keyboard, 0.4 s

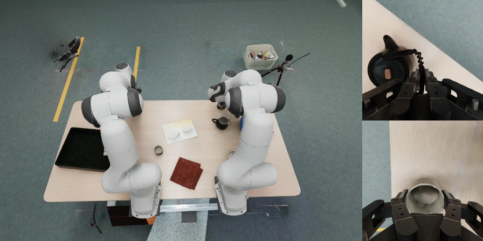R 273 1155 753, 0 100 0, 3 0 -100, 54. L -342 1094 763, 0 100 0, 80 0 60, 9. Camera 1186, -1 88 47, 100 2 0

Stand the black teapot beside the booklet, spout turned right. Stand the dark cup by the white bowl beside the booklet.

R> r36 x40 L> a6 r17 s4 x9
